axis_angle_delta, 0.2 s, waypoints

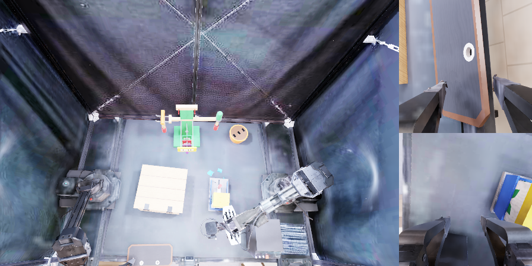R -170 -167 118, 0 3 -100, 98 18 1, 42. L -334 258 10, 70 -53 -48, -56 0 -83, 42. Camera -228 18 1229, 42 -4 -91, 1 -100 5

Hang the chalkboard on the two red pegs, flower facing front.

right position: 0.0 0.0 0.0; gripper: 4.3
left position: 0.4 -0.2 0.1; rotation: 0.60 -0.08 0.79 0.7; gripper: 2.4
